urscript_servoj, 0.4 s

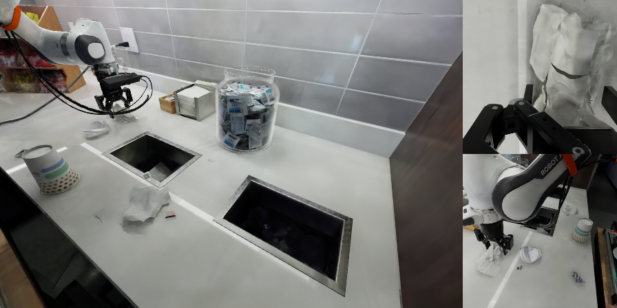R joints 16 33 9 -102 -6 135 -66, 598 274 21, 0 1 -100, -100 -6 0, 75. Camera 231 -575 399, 67 44 -60, 57 -82 3
servoj([0.2812, 0.5674, 0.1602, -1.7879, -0.1125, 2.3614, -1.1539])
rq_move(38)

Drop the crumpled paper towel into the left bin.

servoj([0.2904, 0.5648, 0.1515, -1.7928, -0.1221, 2.3571, -1.1339])
rq_move(184)
